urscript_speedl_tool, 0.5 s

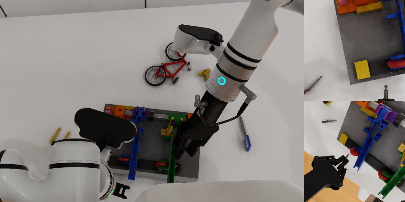R 63 612 185, -37 79 -49, 77 56 31, 30. L -87 699 133, 0 99 15, 95 4 -31, 7. Camera 753, 0 91 43, 100 0 0

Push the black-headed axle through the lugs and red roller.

speedl(in_tool([0.000, 0.000, 0.000, 0.00, 0.00, 0.00]), a=5) # right
rq_move(134) # right
speedl(in_tool([0.019, 0.025, -0.007, 0.00, 0.06, -0.33]), a=5) # left
rq_move(255) # left
